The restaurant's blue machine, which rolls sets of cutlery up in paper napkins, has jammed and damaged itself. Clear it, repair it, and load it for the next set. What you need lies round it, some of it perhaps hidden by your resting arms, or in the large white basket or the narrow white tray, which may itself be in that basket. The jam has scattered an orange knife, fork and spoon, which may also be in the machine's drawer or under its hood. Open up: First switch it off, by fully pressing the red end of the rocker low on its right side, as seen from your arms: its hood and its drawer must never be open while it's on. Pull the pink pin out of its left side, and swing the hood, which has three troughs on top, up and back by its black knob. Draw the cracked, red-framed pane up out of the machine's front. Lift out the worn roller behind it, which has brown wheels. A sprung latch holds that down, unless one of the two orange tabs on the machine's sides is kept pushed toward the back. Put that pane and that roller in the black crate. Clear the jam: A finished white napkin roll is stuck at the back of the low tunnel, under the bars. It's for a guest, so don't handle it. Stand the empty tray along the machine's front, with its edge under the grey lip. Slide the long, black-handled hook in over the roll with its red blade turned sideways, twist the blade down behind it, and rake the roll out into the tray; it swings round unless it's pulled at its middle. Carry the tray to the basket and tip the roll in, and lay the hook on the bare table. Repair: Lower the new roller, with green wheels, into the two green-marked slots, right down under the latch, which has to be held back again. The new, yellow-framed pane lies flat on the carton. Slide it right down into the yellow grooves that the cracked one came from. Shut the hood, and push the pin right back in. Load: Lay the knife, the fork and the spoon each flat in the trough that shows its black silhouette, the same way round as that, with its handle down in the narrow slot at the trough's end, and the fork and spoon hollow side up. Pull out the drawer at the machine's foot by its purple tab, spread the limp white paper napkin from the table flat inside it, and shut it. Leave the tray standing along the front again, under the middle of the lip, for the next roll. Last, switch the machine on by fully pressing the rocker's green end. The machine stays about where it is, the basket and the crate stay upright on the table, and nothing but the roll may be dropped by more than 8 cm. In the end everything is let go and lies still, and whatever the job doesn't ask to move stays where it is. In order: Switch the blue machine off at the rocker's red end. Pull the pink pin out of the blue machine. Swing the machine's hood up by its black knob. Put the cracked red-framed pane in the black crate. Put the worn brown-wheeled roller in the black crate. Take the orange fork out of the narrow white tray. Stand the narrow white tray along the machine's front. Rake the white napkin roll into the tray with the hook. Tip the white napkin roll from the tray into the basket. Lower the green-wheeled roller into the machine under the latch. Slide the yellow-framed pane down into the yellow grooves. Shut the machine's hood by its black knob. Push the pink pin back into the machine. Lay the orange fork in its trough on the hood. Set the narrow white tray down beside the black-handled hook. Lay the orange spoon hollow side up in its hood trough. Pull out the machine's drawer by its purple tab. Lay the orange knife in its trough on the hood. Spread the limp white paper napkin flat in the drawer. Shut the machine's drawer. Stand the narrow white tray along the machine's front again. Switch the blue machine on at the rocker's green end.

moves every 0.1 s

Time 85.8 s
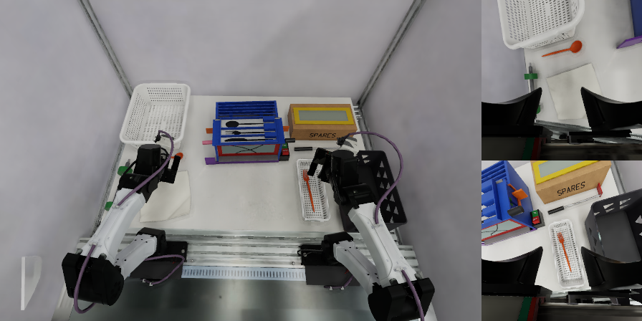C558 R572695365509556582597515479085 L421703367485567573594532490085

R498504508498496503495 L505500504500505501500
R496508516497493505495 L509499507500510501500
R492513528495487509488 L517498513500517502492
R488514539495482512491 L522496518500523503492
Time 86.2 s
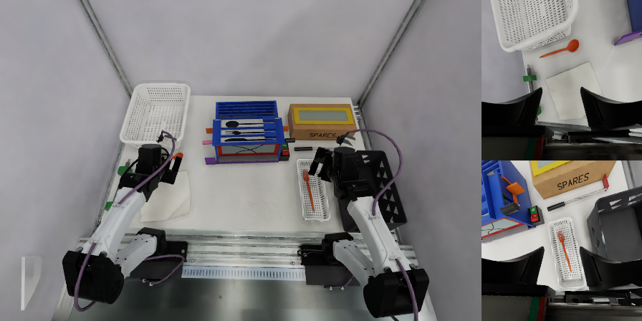C558 R573701368503564577597518481076 L423705367489569572593533482081

R487502534500484510493 L520493517502520502494
R483492539504481512490 L522488521504522502495
R481483545507480513491 L525482525506525501495
R482486554506478516485 L529480530506529501491
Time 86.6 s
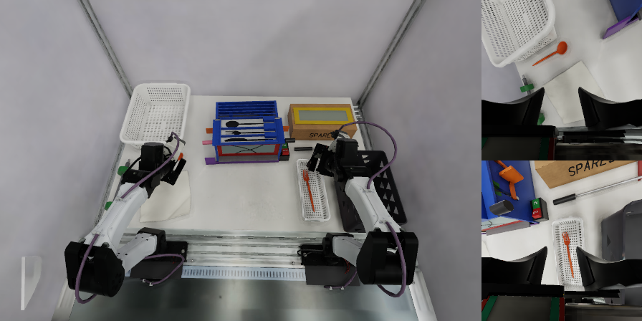C558 R570709377485570569596529492062 L428707370502572569586534463073

R483495555503477516491 L532479532507531501494
R479496549502475517484 L533478532507532501491
R476493546503475517489 L533478531507532501495
R472490541503475518481 L534477531507533501491
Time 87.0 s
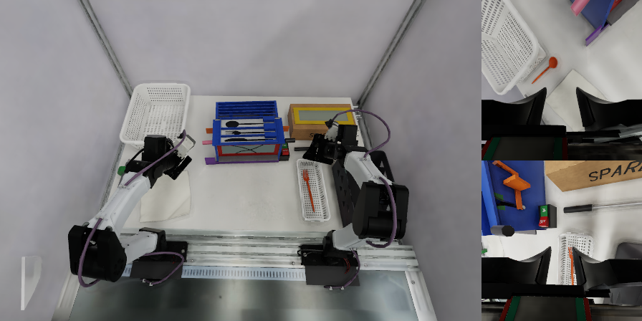C558 R565715390461571559590544506043 L436706376520573565573534440063

R470490535502475518488 L534478530507533501495
R466491526500476518479 L534479528507533501491
R464492519498476518486 L534481526506533501495
R461493511497477518480 L533483524505533501491
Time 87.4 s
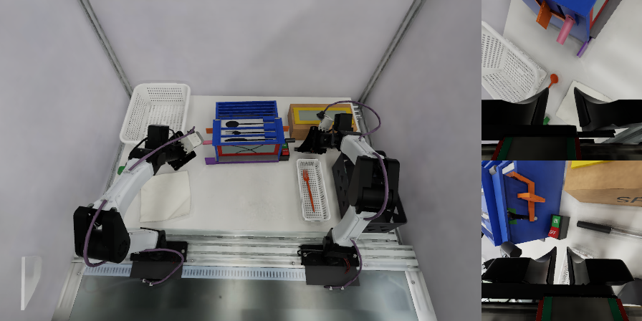C558 R558717399441566547580557520019 L443704384536573559553536423053

R460492507497477518489 L532485521504533501495
R467490502498482514492 L525487514503526500500
R471488500499484513490 L524487511503524500494
R476487500500487511491 L523487509502523500494
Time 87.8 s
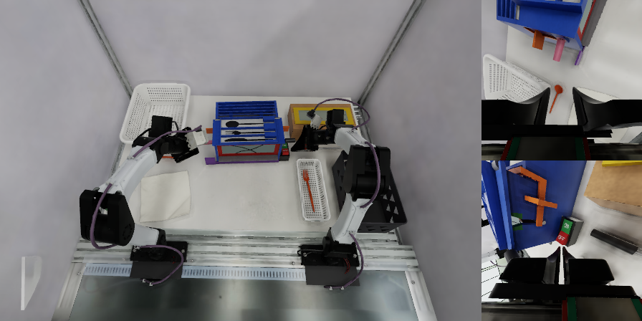C558 R550718401428561534569566528002 L449703389546573550533538414046

R478487502500488511500 L524487510502522499500
R482488501500490509500 L520489507502517499500
R486488499501493507500 L519491504501516498495
R490487499502495506500 L517490503501514498495
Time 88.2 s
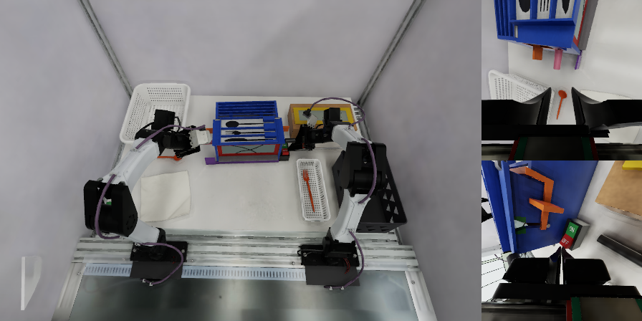C558 R547719401424558529565570530000 L452702391552574543521538410041

R492486500502496505500 L517489506501514498500
R492487500502496505500 L517490505501514498500
R492487500502496504500 L518490504501514498500
R493488500502496504500 L518490503501514498500
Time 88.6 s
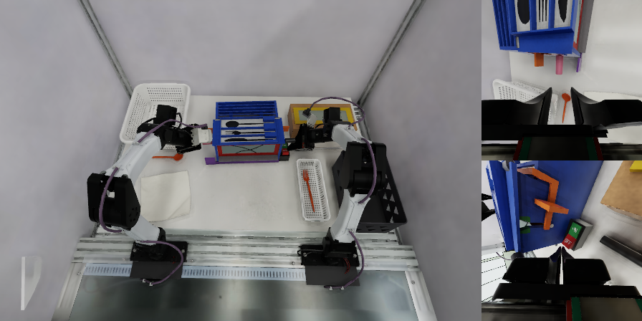C558 R546717401422556528562571532000 L454702394555575538512538408039

R495491501502497503500 L516490502501511498500
R498495500 L513491500501509497500
L510491499501506497500
L510491499501505497500
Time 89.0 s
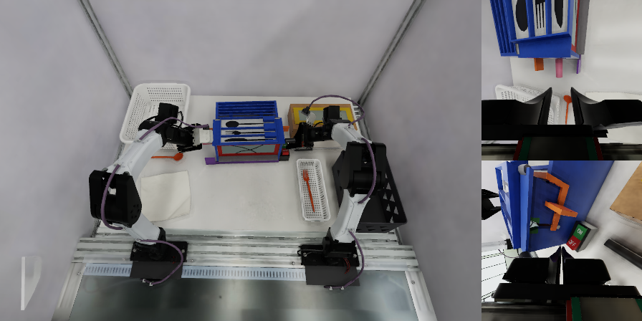C558 R545715401420553527560572534000 L455702394556575536507538408039

L509491500501505497500
L509491500501504497500
L508492500500504497500
R501501501 L506495500500503498500
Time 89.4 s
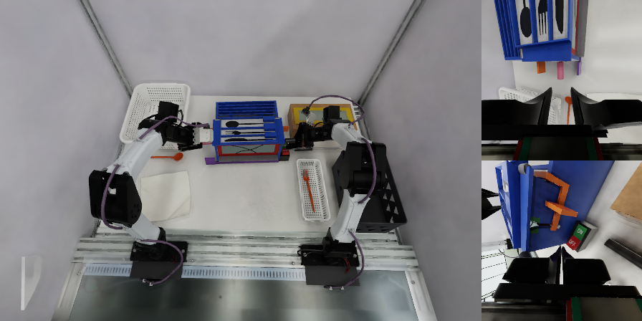C558 R545715401420553527560573534000 L457700394558573535505539408039

L503498499
hold
hold
hold
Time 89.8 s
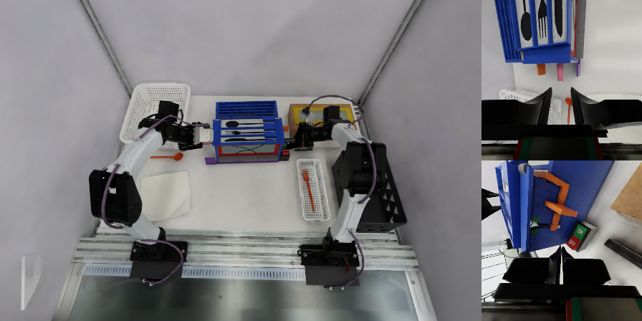C558 R545715401420553527560573534000 L458699394560573533504539408039

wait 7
R502507500 L503504502
R502513500 L505507504
R502519499 L510512506
R501524497 L512516509
R501526495 L512518511
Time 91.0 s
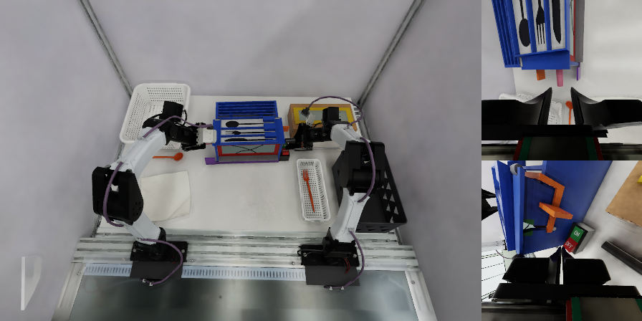C558 R545717402420553527560572535000 L461701395561573532502539408039

R501525494 L510518511500497500500
R501519495 L504516509500496501500
R501517495 L502515507500496501500
R501516494 L501514506500496501500
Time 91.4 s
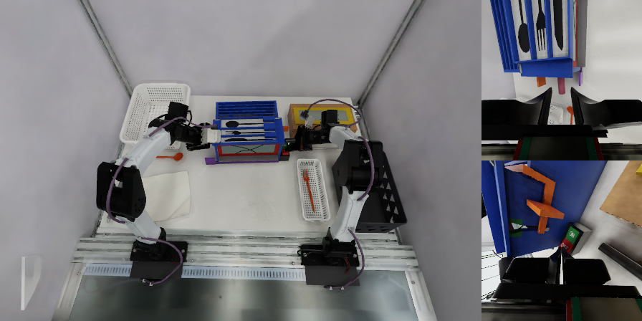C558 R545722402420553528560572536000 L465704397562572532502539408039

R501518493 L502515506499496501500
R501518492 L501514505499496501500
R501520491497499499500 L498512504499496502500
R501522490496500499500 L496509503499496502500
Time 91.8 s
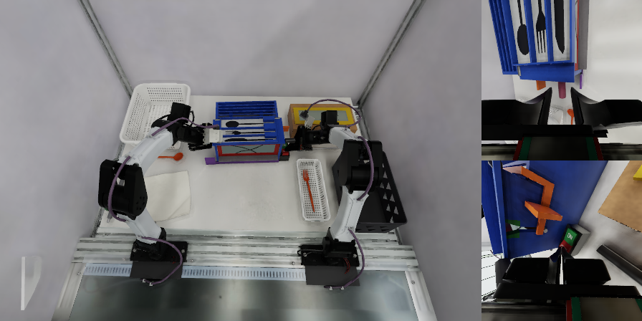C558 R545722403419552528559571537000 L466705398562572532502539408039

R501524489496500499500 L496508502499496502500
R501523489496500499500 L496508502499496502500
R501521490496500499500 L496508502499497502500
R502518491496500498500 L497508501499497501500
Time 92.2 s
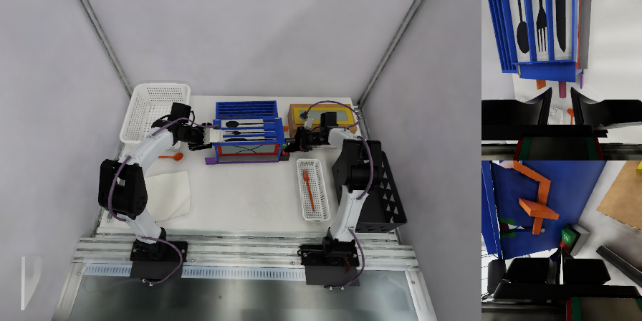C558 R545724403419551528559572537000 L465706399560573533503539408039

R502518490496500498500 L497507500
R502518490496500498500 L498504500
R502518490496500498500
R502518491495500498500
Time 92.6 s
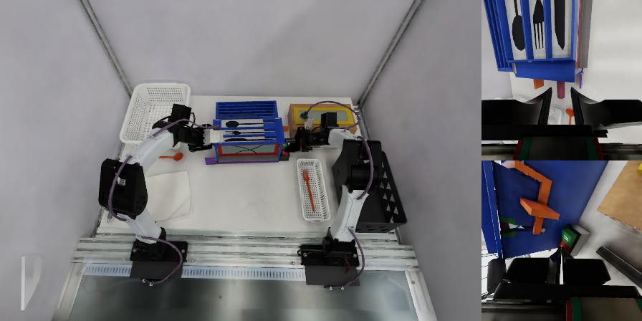C558 R545724403418550528558572538000 L465708398559573533505538408039

R502518491495501497500
R503518491495501496500
R503518491495501496500
R504517491494501496500
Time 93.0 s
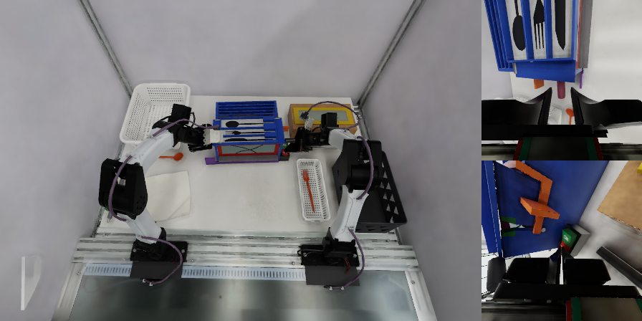C558 R545724403418549528557573539000 L465708398559573533505538408039

R504518491494501496500
R504518491494501496500 L500499500500500500461
R504518491494501496500 L500499500500500500461
R504518491494501496500 L500499500500501500476
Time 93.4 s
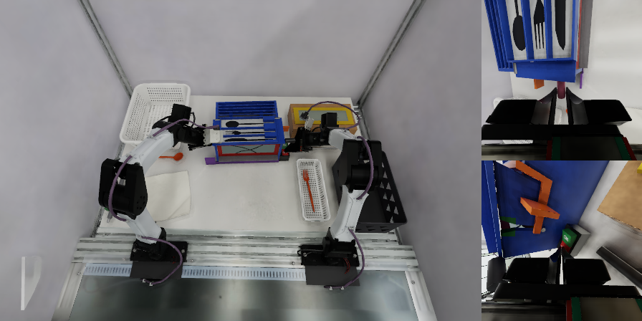C558 R545724403418549528557573539000 L465708398559573533505538408017

R504518491494501496500 L500499500500500500485
R503518491494501496500 L500499500500500500485
R503518491494501496500 L501500499500501500485
R505512491494501496500
R506507491494501496500
R508495490494501496500
R509484490495501496500
R514470489495501496500 L495499499
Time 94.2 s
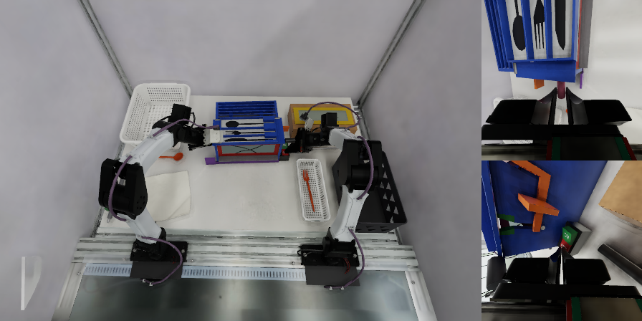C558 R545724401418551527557573537000 L465708399559573533505538408017

R519457490497501496500 L490500499
R526448488500502497514 L488500499
R531441486502503498506 L486500498
R533441480502503499505 L485500498
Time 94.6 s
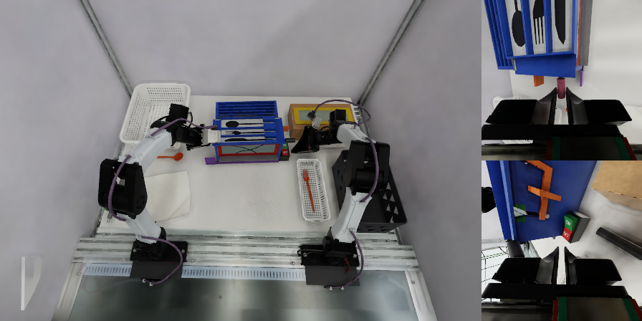C558 R553717397420555525560574530007 L463708399560573533504538408017

R523453484 L488499498
R512461475498505501507 L488499497
R503466465494509503508 L486499497
R501468462493510503506 L486499497
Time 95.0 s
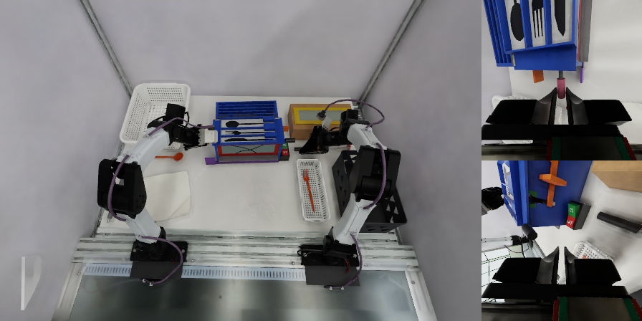C558 R557711392421556527562574526009 L461708399560573532504538408017

R499469460489515505506 L483499497
R500472463487518505506 L482499497
R498479466483521507509 L481499495
R497480473483523507506 L482498494
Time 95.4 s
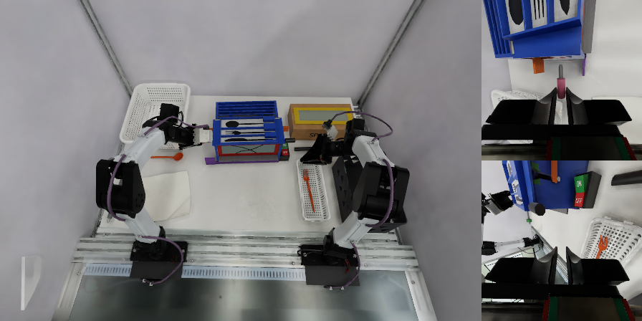C558 R557706379423556530561579508017 L455708399559574534505538408017

R497480484484524508508 L489498493
R497482489484525509505 L495497492
R497482494484525509508 L501496492
R498483497485525510505 L502496493
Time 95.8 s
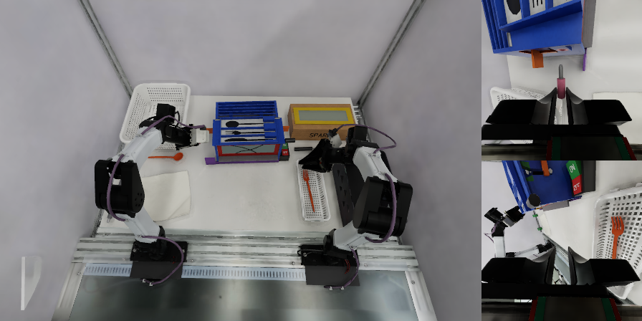C558 R555703373426557536555582483026 L452709399558574534505538408017

R498482504485526510508 L501496493
R498482509486526511505 L501496493
R498481519487526511508 L501496494
R497480525488526512505 L500495496
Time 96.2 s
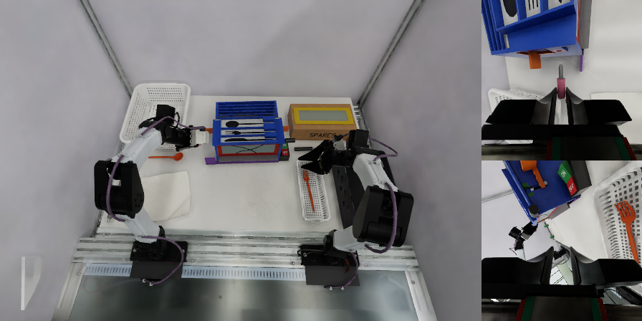C558 R555701375431557544539581456036 L453709398559574532504537407017

R497480530489525512508 L500495499
R496480530491522511505 L500497500
R497481528493520510500
R499484521496515507500
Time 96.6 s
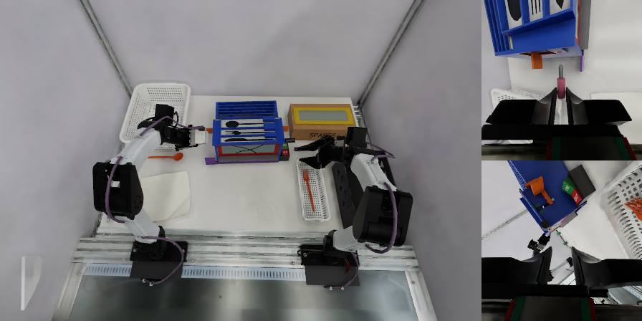C558 R554698382435556552522579442042 L453708398560573533504538408017

R499486518497513506505
R499487516497511505505
R498488515498510505500
R498489515498509505500
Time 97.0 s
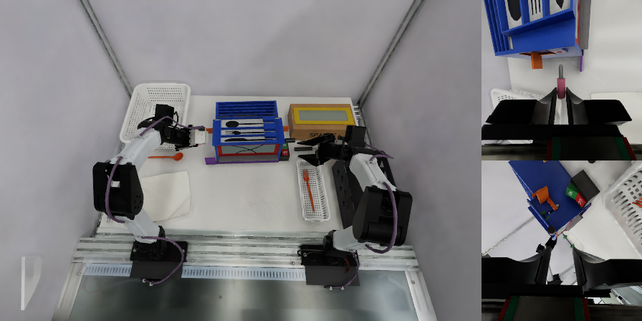C558 R554697386437555555513577437046 L453708398560573533504538408017

R499489515498508505500
R499489515498508504500
R499487515499508504500
R498485513501506503500
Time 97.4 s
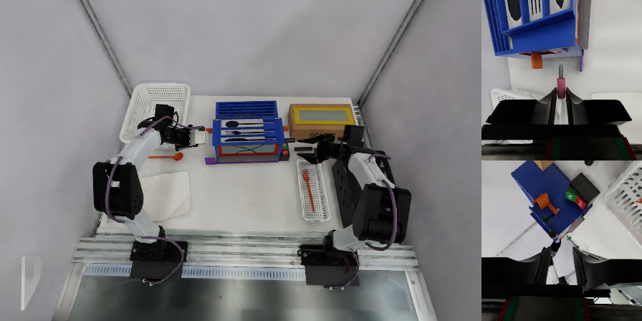C558 R553698388439556556507574433046 L453708398560573533504538408017

R499484511503505502500
R499485509503503501500
R500486508504502501500
R499486507504502500500
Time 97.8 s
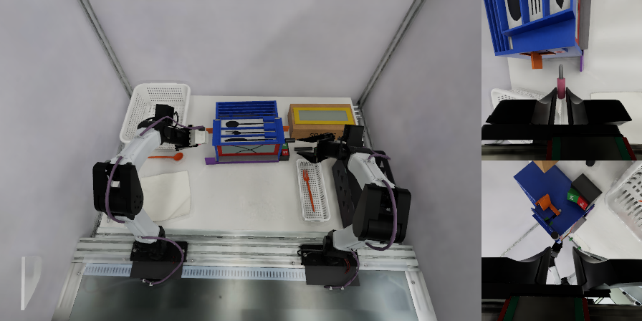C558 R553697389439556557504574432046 L453708398560573533504538408017

R499486507504502500500
R499487506503501500500
R500487505503501500500
R500489503503501500500
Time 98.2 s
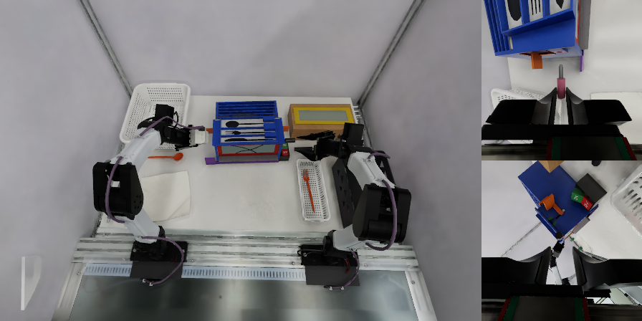C558 R553696390440555558503574433046 L453708398560573533504538408017

R500494501
R500497499
R500497498
R500498498
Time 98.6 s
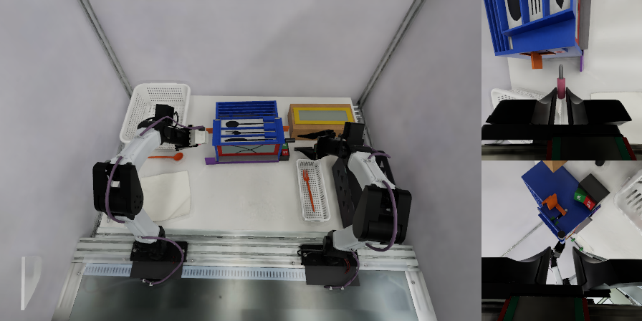C558 R553694391440554560503575434046 L453708398560573533504538408017

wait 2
R500503499
R500503499
R500503499
R500503499
R500503499
R500503499
R500503499
R500502499
R500502499
R500503499
R497504502 L496499489
R494507504499499500500 L493498477
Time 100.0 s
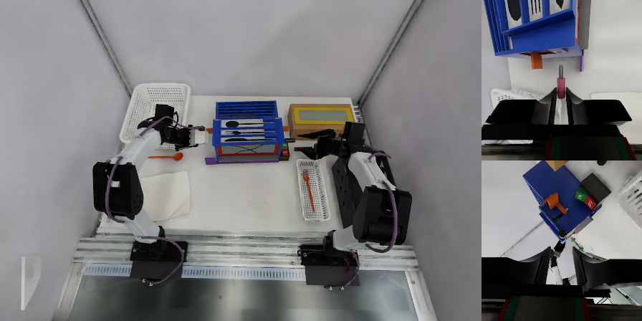C558 R553693391440553560503576435046 L453708398560573533504538408017

R491509507 L497503463498500499490
R490511509 L502503455497500498490
R491513511499499500500 L508503455496500497490
R492512511 L514507455495501496490
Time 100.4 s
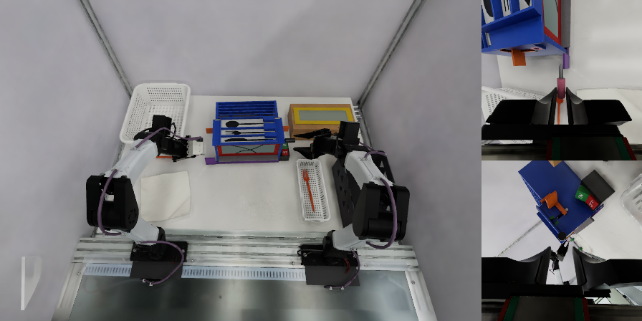C558 R550695392439553559505576435046 L452710385560574530505534406017

R493510512 L518511455493501496490
R493509511 L521513455493501495490
R493509512 L521512457493500495490
R494509512 L521511458493499494490
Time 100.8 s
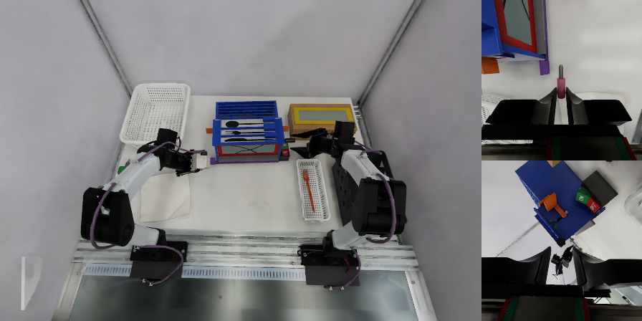C558 R548697394439553558505576436046 L456715372562575523504527404017

R494509512 L522511459493499494490
R496506510 L523512461492499494490
R498503508 L525513461490499494490
R500502506 L526514462489498494490
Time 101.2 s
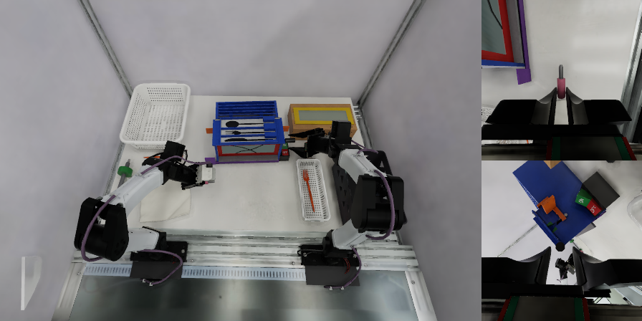C558 R546699396439554558505576435046 L463721358564575515503517401017

R500501506 L528514463488498495490
R500502505 L530513464487497496490
R500502505 L531512467487497497490
R500501504 L522508478490496498490
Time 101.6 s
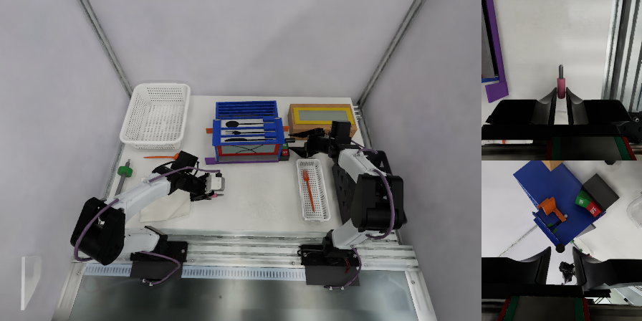C558 R546700396439554558505576435046 L472725346566575504502504400017

R500499504 L519511485493495502490
R499497503 L518513491495495505490
R499496503 L518516491496496507490
R500496502 L512518495498497506490
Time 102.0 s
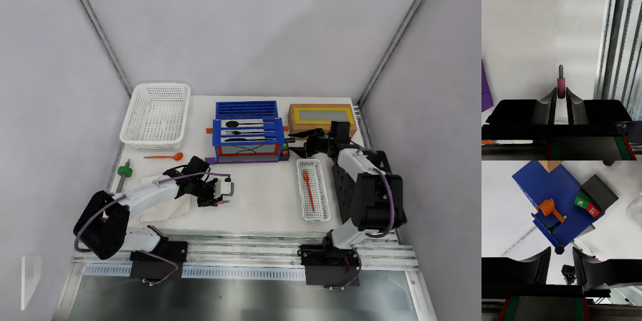C558 R546700397439554558504575434046 L477728342563578500503498400017

R500497502 L506515502501496503490
R500498501 L503514505502496501490
L502512502502497500490
L501512500
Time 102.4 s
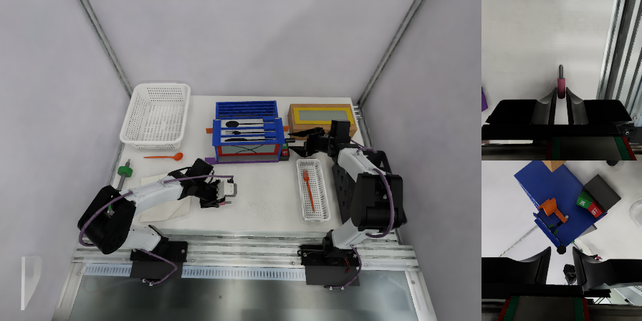C558 R546700397439554559504576435046 L478732343560580501506498400017

L502511500
L502511500
L501512500
L501510499
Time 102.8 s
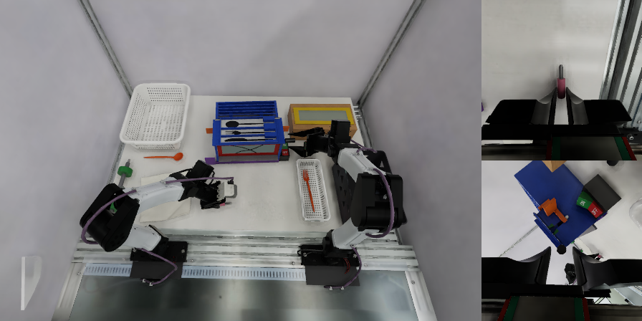C558 R546700397439554559504576435046 L478735343560580502506498400017

L501507499
L501504500
L501503499
L501503499
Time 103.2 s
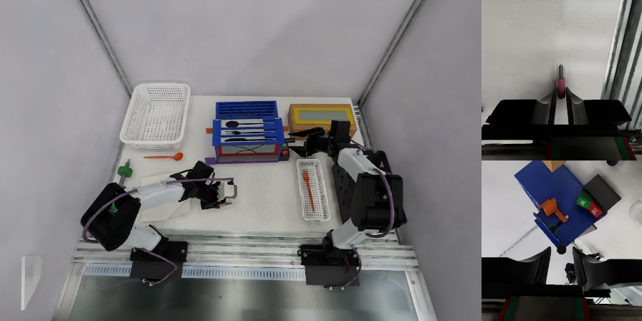C558 R546700397439554559504576435046 L478736343561580503506498400017

L500503498
L501502499
L500502499
L499502498
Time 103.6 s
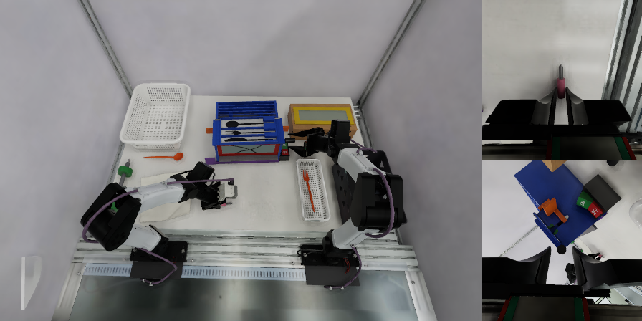C558 R546700397439554559504576435046 L479736343561579503507499400017

L499502498
L498502498
R500500500499500500460 L498502498
R500500500500500500460 L498502498
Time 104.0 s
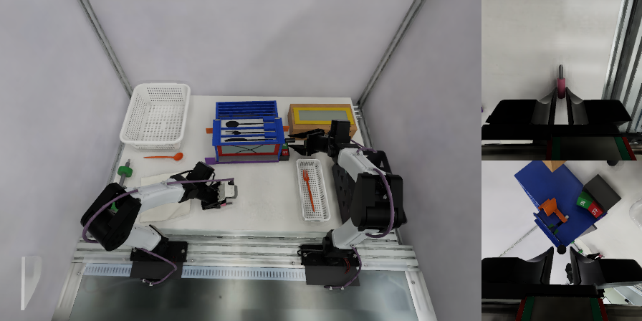C558 R546700397439554559504576435026 L479736343561579504507499400017

R500500500500500500467 L498502498
R501500500500500500483 L498502498
R501500500500500500483 L498502498
R500500500500500500483 L498502498
R500493500 L498502498499500501520
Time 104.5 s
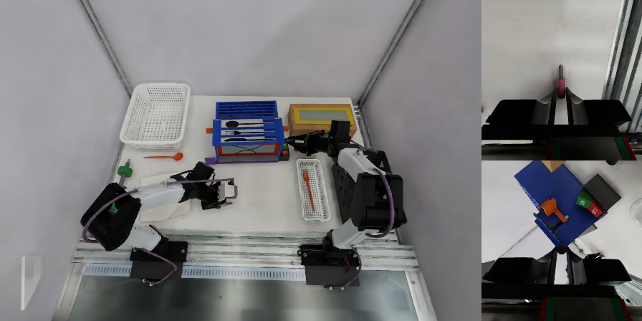C558 R546699397439554559504575434018 L479736343561579504507499400017

R500487501501500500490 L498502498499500501520
R500476504503500500490 L498501498499500501519
R500467507504500500490 L498502497
R500458512506500500490 L498487497
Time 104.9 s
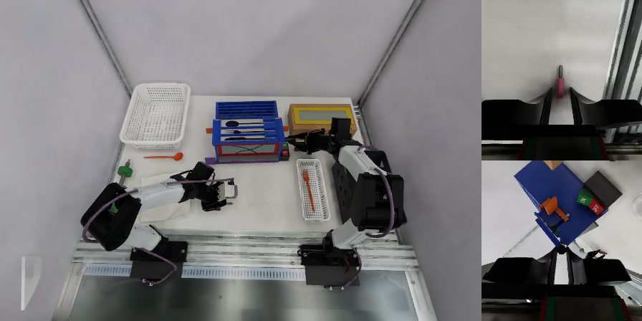C558 R546698397439555557504574432018 L479736343561579504507500400036

R499451517509500500490 L498473497
R499448523512500500490 L496456501499499499500
R499447529514500500490 L497441509501498495500
R499452532514500500490 L495436518504496490495
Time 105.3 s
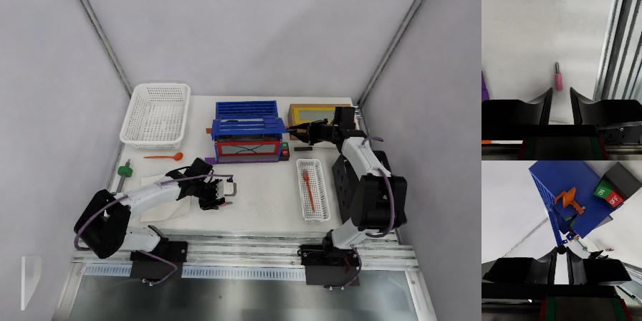C558 R546685402439553559503576435018 L477727343560580504508498400036

R499463532512500500490 L490441521503494487495
R499476526508500500490 L488447520502495485500
R499483524506500500490 L488449521503495483495
R499486524505500500490 L490447524504496482495
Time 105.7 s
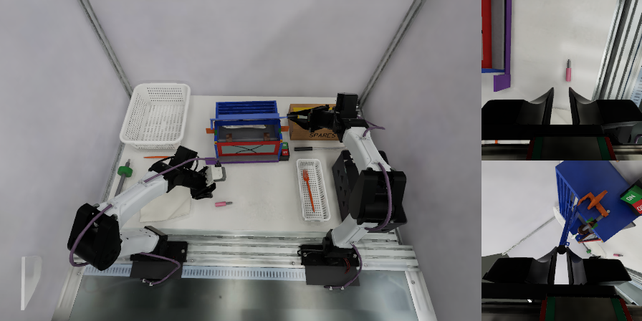C558 R545676410439548563503581441018 L471716350567573511520497402029

R499487525504500499490 L491445525506495481500
R499490526503500499490 L490448530507494481495
R498492527503500499490 L488453533507492481495
R498494524 L489458532507493482500
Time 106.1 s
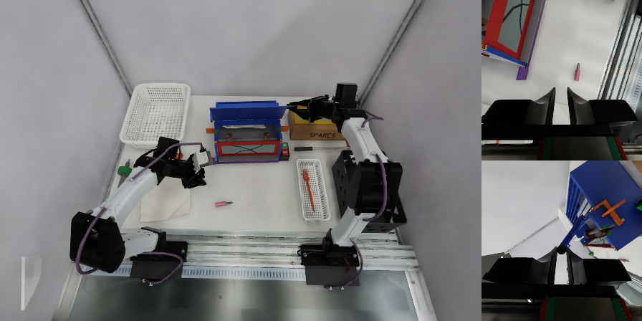C558 R545673417438546564503583444018 L466708357573565520530496405023

R498497524503500499490 L488465536507491484495
R498499525503500499490 L488470542507490485500
R498500524 L488474543508489486500
R498501524503500499490 L488477548508487487500
